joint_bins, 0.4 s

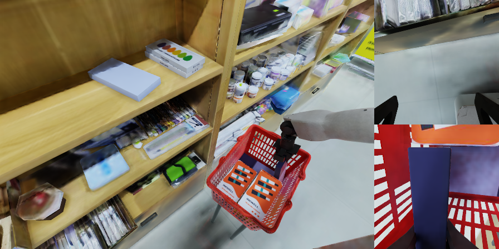R joints -17 -78 62 78 13 15 61, 292 -636 -438, -31 0 -95, 92 26 -30, 23. L joints -32 8 0 -99 0 38 0, 313 280 -546, 49 7 -87, -7 -99 -12, 83. Torso joints -253. Base. Head -34 50. Camera 182 17 373, 53 -36 -77, -56 -83 0

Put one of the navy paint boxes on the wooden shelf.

127 122 127 138 124 127 132 36 128 128 128 128 128 128 128 234 128 128 128 128 128 128
